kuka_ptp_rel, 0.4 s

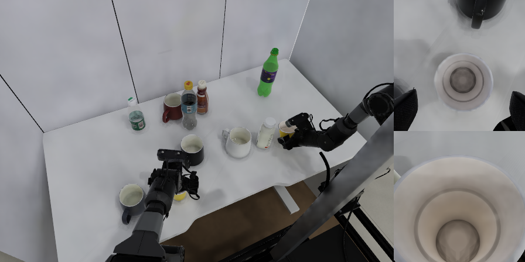R joints 9 92 -6 1 -33 -2, 251 -274 43, 66 8 -75, 13 -99 0, 57. L joints -30 63 -27 2 34 -1, 199 200 126, 35 -20 -92, -48 -88 1, 89. Camera -176 293 921, 54 -24 -81, -40 -92 0

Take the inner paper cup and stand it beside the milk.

R: PTP_REL {A1 0.34, A2 0.66, A3 0.01, A4 0.89, A5 -0.59, A6 -0.33}
R: GRIP(84.2)
L: PTP_REL {A1 0.13, A2 -0.02, A3 -0.02, A4 -0.12, A5 -0.01, A6 0.26}
L: GRIP(88.7)
